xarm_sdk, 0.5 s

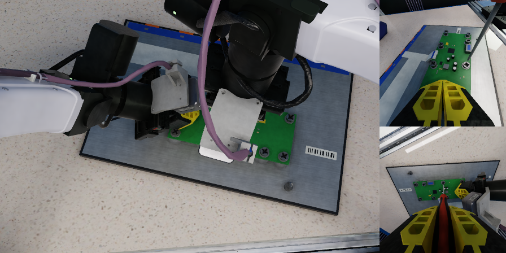R 221 -58 171, 3 5 -100, 34 94 5, 18. L 271 -8 44, 0 -83 -56, -100 5 -7, 0. Camera -19 31 711, 37 -5 -93, -8 -100 2
right.set_servo_cartesian([221.2, -57.5, 170.9, 176.9, 0.8, 160.1])
right.set_gripper_position(169)
left.set_servo_cartesian([270.6, -8.1, 44.5, -172.5, -55.9, -99.0])
left.set_gripper_position(0)

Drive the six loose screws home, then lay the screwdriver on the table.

right.set_servo_cartesian([221.2, -54.6, 158.3, 178.5, 0.4, 161.8])
right.set_gripper_position(0)
left.set_servo_cartesian([257.4, 1.3, 19.4, -179.9, -52.3, -92.5])
